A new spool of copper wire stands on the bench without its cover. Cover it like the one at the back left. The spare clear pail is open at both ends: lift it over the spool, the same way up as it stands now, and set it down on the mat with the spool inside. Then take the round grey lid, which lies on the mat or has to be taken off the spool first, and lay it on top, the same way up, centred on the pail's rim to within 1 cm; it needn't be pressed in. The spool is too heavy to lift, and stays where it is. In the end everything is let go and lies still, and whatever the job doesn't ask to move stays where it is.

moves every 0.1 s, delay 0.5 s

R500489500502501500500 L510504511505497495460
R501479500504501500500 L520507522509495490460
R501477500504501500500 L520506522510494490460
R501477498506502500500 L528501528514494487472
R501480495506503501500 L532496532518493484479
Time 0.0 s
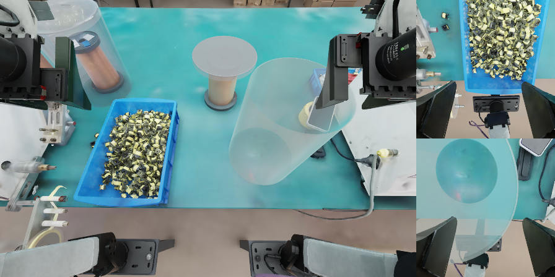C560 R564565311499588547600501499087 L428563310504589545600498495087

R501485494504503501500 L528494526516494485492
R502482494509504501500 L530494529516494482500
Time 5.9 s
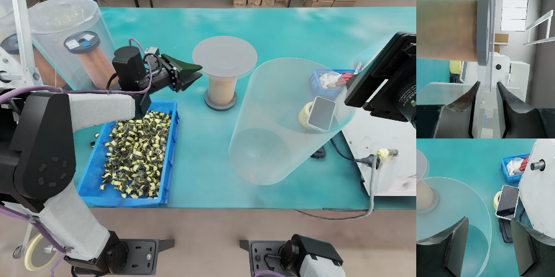C560 R571552314525526593597500474056 L493586364578506562506400503021

L498507504496497501500
L498506504496497501500
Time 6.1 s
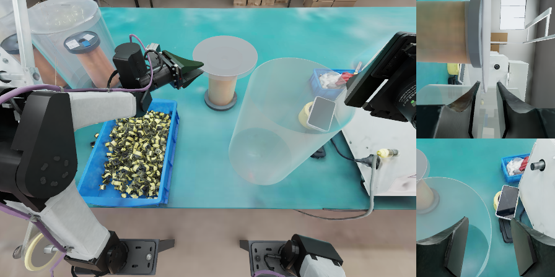C560 R571552314525526593597500474056 L494585365578505562506400501021

L498506504497497500500
R501509505496500500500 L498505504497497500480
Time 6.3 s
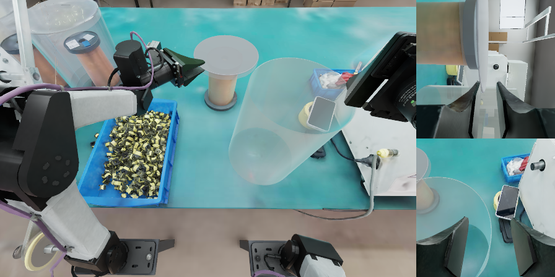C560 R571552314525526593597500474056 L494584365578505562506400501021

R503518511494500501500 L498504503498498500480
R503523514492500501500 L497488499501499497491
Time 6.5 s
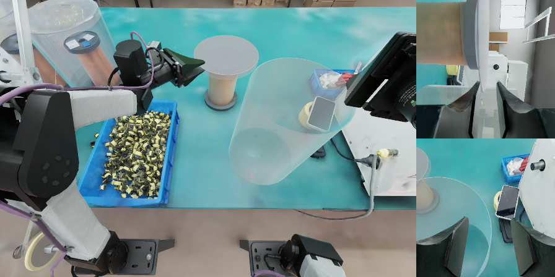C560 R571552314525526593597500474056 L494584365578506562506400502021

R504526515492500501500 L495473496504499495500
R502516509496500500500 L495473496504499495500
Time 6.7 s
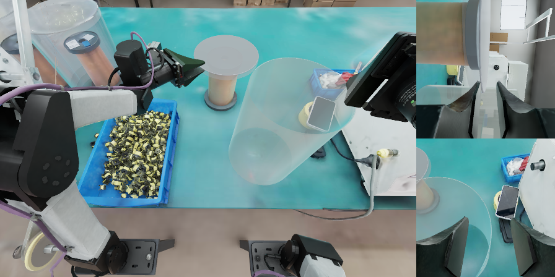C560 R571552314525526593597500474056 L494585366578506562506400503021

R501510505498500500485 L487465488505498496500
R501503503501500499485 L478457479507497496499
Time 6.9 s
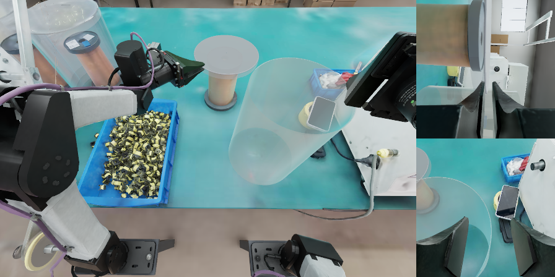C560 R571554314525527593597500474056 L494585366577507563506400504002

R501502504501500499490 L479457477507497497499
R501504504 L473455472507497498499
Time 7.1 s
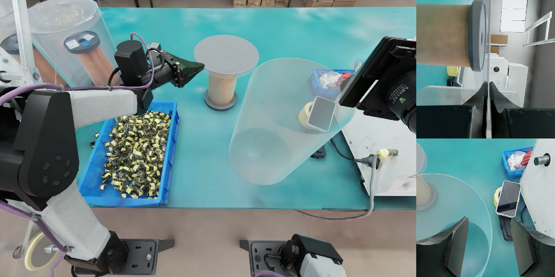C560 R572560318524534591597499474056 L494585366577507563505400505002

R501505505501500499500 L469458469506497499499
R501504505 L471468469504497500499
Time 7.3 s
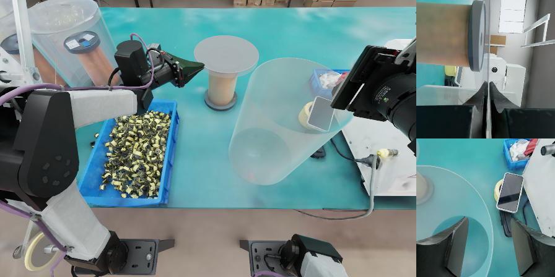C560 R572563318524537590597499474053 L494585366577507564504400506002

R501501504501500499487 L470470466503497500499
R501497504502500499487 L471470463503497500499
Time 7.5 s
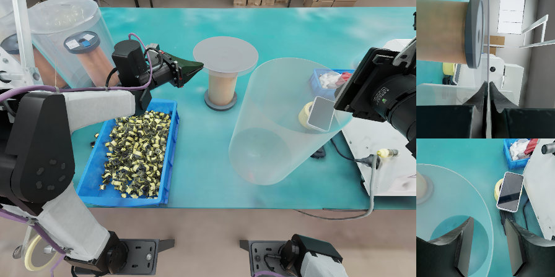C560 R572564319524538589597499474042 L492581363576506565503400506002

R501496504502500499492 L475474464503499500499
R501495503502500499487 L474473462504499500499
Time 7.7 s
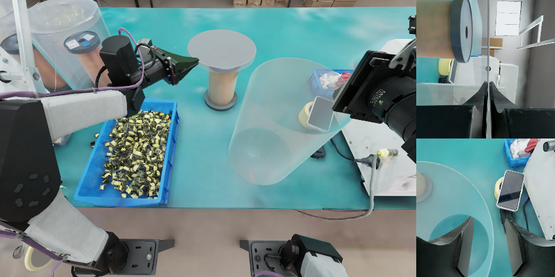C560 R572566319524539589597499474041 L488576361574504567502400504002

R501495503502500499488 L474473461504499501499
R501496503502500499492 L477478462
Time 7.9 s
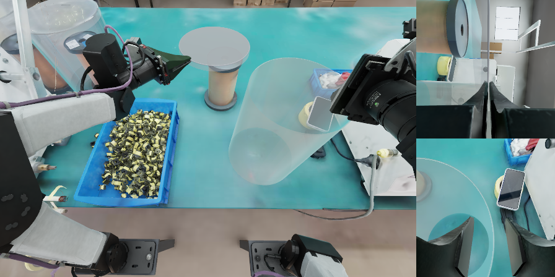C560 R572567319524540589597499474036 L483572358572504570502400504002

R501496502502500499483 L477476461503499501499
R501497501501500500484 L477477459504499501499
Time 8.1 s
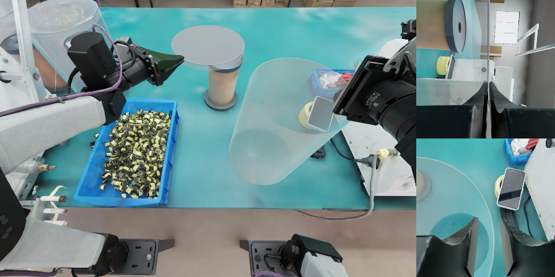C560 R572567319524540589597499474029 L478570354569505572502400505002

R500499500500500500494 L480483461503499501499
R499489500502500500495 L479482460503499501499
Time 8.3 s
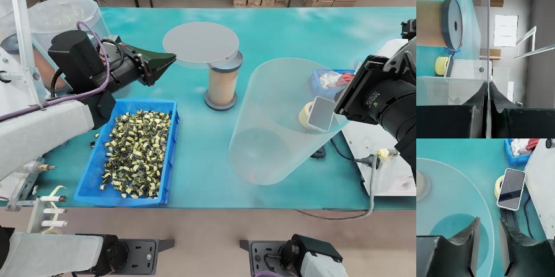C560 R572567319524539589597499474017 L474567350567505574501400505002

R499478499503500500495 L478482459503499501499
R499474499503500500495 L481485461503499501499
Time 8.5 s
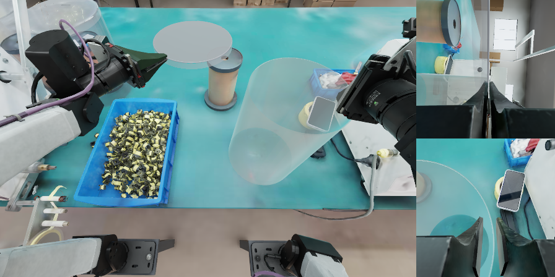C560 R572566320524538589597499474007 L470563347565504575501400504002

R497463497505499500495 L481484459503498501499
R496454495508499500495 L481485458503498501499
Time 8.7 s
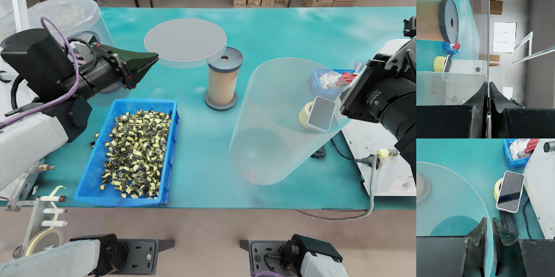C560 R572566320524538589597499474007 L465560342563504578501400504002

R495456494508499501495 L483488461502499500499
R495455494509499501495 L483487461502498500499
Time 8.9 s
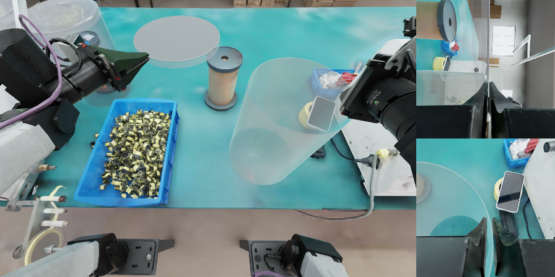C560 R572566320524538589597499474007 L462557338561504579501400504002

R494458493508499502495 L486489462502499500499
R493460493508499502495 L487491462501498500499
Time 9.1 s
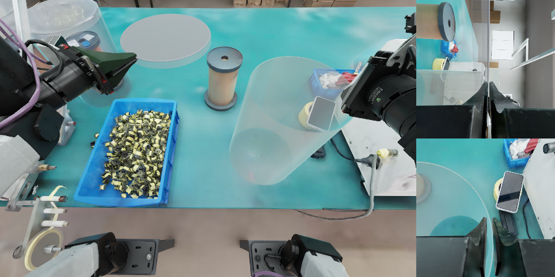C560 R572564320524538589597498474007 L458554334558503581501400503002

R493468495507499503495 L494495470
R493471495506499503495 L498497473501501500499
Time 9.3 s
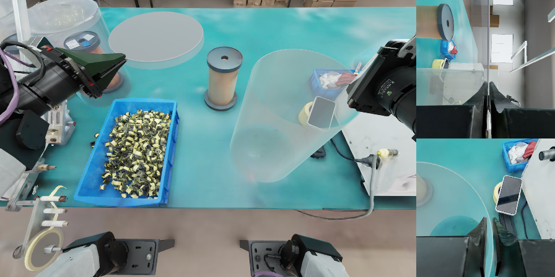C560 R572558320525535590597498474007 L453551329554502584501400502002

R493473495505499504495 L498499477
R493472495506499504495 L496498477501500500499
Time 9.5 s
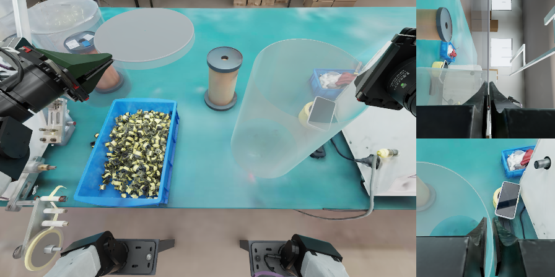C560 R572553319525533591597499474007 L449549326551501586501400501002

R493472496507499504495 L498496477
R493474496507499503495 L501496478502502500499
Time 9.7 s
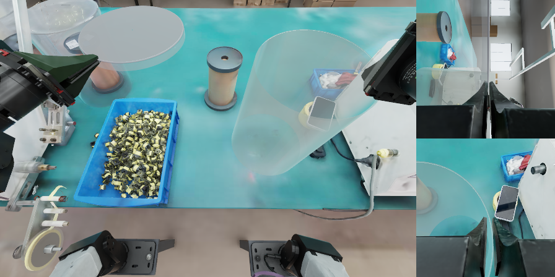C560 R572550319525530592597499474007 L447547322549501587501400500002

R493475496506499503495 L502497480502502500499
R494475496506499503495 L502497482
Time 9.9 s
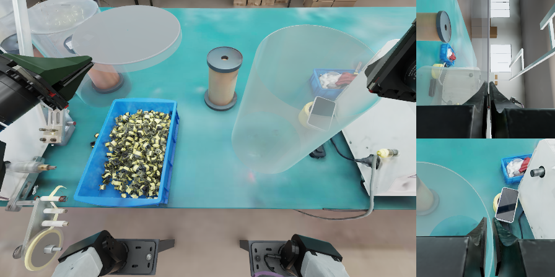C560 R572548319525530592597499474007 L445547320548501588501400500002

R495475496506499504495 L502497482501502500499
R495475495506499504495 L501497482501501500499
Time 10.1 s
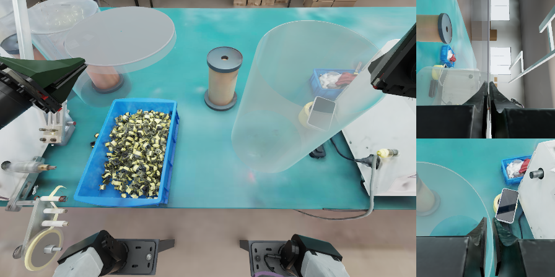C560 R572546318525529592597499474007 L443546318546501589501400500002

R495478495506499504495 L503497484
R494480496506499503495 L506497485502503501499
